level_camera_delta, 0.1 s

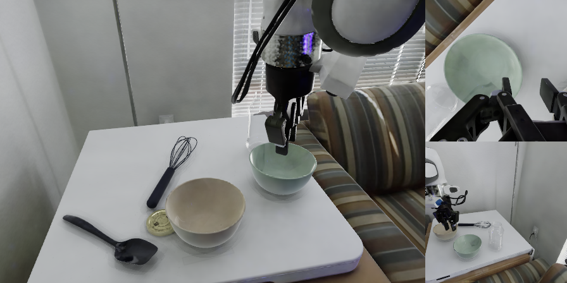R 133 281 466, 11 98 15, -52 18 -83, 40. Camera 447, -1 51 86, 100 2 0

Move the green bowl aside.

R485519510503500499501
